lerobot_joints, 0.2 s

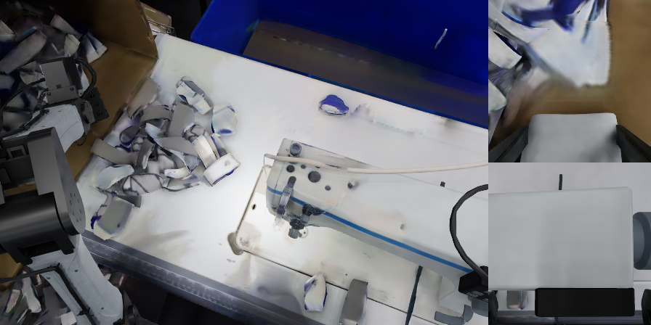R joints -13 77 98 -85 -6 -12, 273 -275 309, 47 0 -89, 1 -100 0, 98. L joints 36 112 68 -7 -8 -7, 379 542 52, 42 49 -76, 73 -68 -4, 58. Camera 46 27 812, 40 15 -90, 36 -93 0
{"right_j1.pos": -13.4, "right_j2.pos": 76.7, "right_j3.pos": 98.4, "right_j4.pos": -84.5, "right_j5.pos": -6.4, "right_j6.pos": -12.2, "right_grip.pos": 100, "left_j1.pos": 36.4, "left_j2.pos": 112.1, "left_j3.pos": 68.2, "left_j4.pos": -6.6, "left_j5.pos": -8.4, "left_j6.pos": -6.5, "left_grip.pos": 59}

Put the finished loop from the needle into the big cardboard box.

{"right_j1.pos": -13.4, "right_j2.pos": 76.7, "right_j3.pos": 98.4, "right_j4.pos": -84.5, "right_j5.pos": -6.4, "right_j6.pos": -12.2, "right_grip.pos": 100, "left_j1.pos": 37.2, "left_j2.pos": 113.7, "left_j3.pos": 68.5, "left_j4.pos": -4.1, "left_j5.pos": -5.2, "left_j6.pos": -5.7, "left_grip.pos": 57}
